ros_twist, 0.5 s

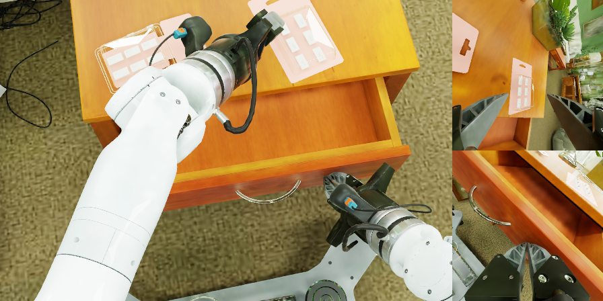R 351 -183 -68, 72 24 -65, 59 -72 37, 0. L 549 -101 91, 57 -59 -57, 16 -60 78, 69. Camera 93 52 948, 32 -7 -94, -21 -98 0

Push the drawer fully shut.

right_twist: {linear: {x: 0.206, y: -0.006, z: -0.001}, angular: {x: 0.00, y: 0.00, z: 0.00}}
right_gripper: {position: 0.000}
left_twist: {linear: {x: 0.000, y: 0.000, z: 0.000}, angular: {x: 0.00, y: 0.00, z: 0.00}}
left_gripper: {position: 0.070}
